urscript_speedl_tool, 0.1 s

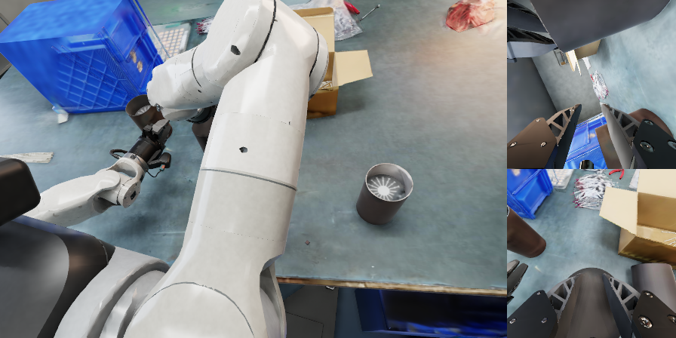R -245 566 551, -8 84 54, 99 0 14, 34. L -384 586 558, 32 19 93, -37 93 -6, 33. Camera 730, -15 84 52, 98 18 0

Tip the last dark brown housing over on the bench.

speedl(in_tool([0.093, -0.002, 0.055, 0.00, -0.20, -0.02]), a=5) # right
rq_move(150) # right
speedl(in_tool([0.000, 0.000, 0.000, 0.00, 0.00, 0.00]), a=5) # left
rq_move(148) # left
